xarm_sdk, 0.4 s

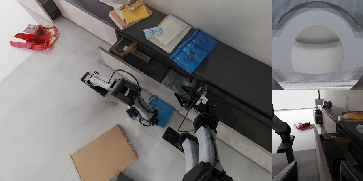R 181 -146 366, 10 100 -1, 99 -10 -4, 51. L 40 39 53, 16 59 -79, -96 27 0, 98. Camera -103 -79 959, 26 18 -95, 57 -82 0
right.set_servo_cartesian([181.3, -145.8, 365.8, -99.2, -87.9, 3.6])
right.set_gripper_position(442)
left.set_servo_cartesian([40.4, 39.0, 53.5, 179.9, 37.4, -105.5])
left.set_gripper_position(848)

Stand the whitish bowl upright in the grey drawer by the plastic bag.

right.set_servo_cartesian([182.3, -145.1, 368.8, -98.8, -88.9, 3.5])
right.set_gripper_position(436)
left.set_servo_cartesian([41.8, 59.9, 77.6, 179.5, 40.1, -105.2])
left.set_gripper_position(821)
